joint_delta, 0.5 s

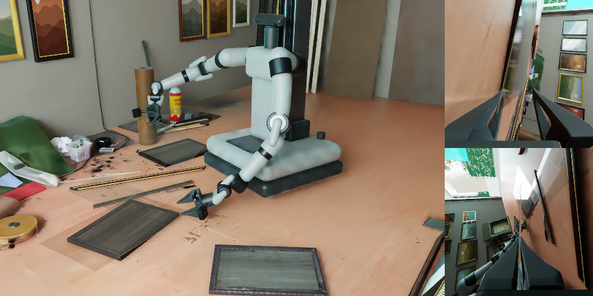R joints 2 74 0 -78 106 67 -44, 399 -387 261, 54 77 -34, -20 -28 -94, 3. L joints -15 21 -45 -48 117 11 -31, 508 100 48, 80 -53 -29, 26 -13 96, 50. Camera 1256 1504 883, -52 -78 -34, -83 56 0

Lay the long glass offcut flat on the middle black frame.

R500500500500500500500497 L504524510423502472663499
